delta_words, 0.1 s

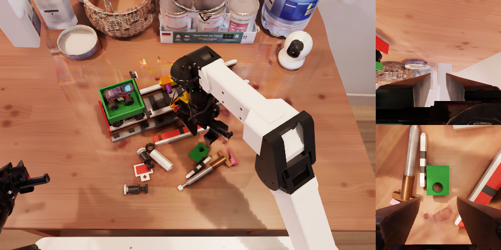R 57 725 322, 7 96 -26, -69 23 68, 49. L -349 633 211, -18 59 79, -97 1 -22, 21. Camera 784, 3 90 44, 100 -3 0

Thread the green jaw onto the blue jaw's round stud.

R right 2 down 8 near 6 tipright 1 open 1 L right 0 tipaway 0 close 1
